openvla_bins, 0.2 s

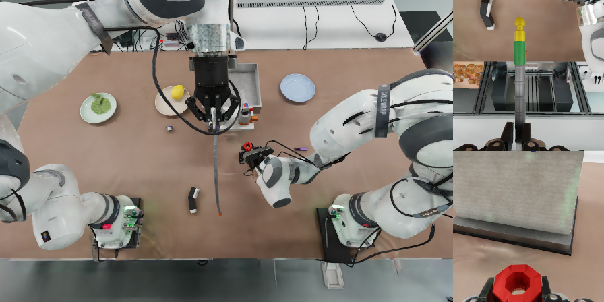R 104 -18 937, -26 -58 77, 95 -31 9, 43. L -28 -54 488, 2 88 48, 100 -2 -1, 9. Camera 937, -1 -35 -94

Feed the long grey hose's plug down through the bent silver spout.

127 128 129 129 128 129 9 128 128 128 128 128 128 0
